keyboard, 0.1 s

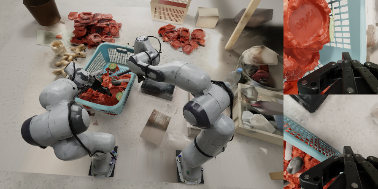R -21 860 660, -6 100 -6, 35 -4 -94, 0. L -236 927 585, 61 78 -9, 71 -60 -36, 0. Camera 1167, -1 85 53, 100 1 0

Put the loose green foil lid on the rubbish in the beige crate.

L> d2 f2 w11 k2 e2 z20
